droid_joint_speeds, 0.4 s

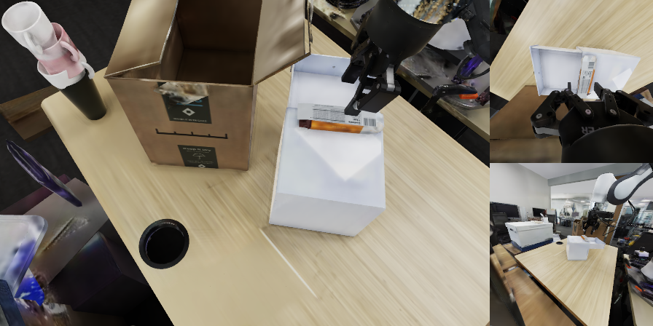R joints -7 -9 14 -143 -8 141 59, 483 37 218, 12 -12 -99, 71 70 0, 59. Camera 819 174 620, -30 -34 -89, -75 66 0

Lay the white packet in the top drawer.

[0.00, 0.06, 0.02, 0.03, -0.01, 0.03, 0.10, 0.34]
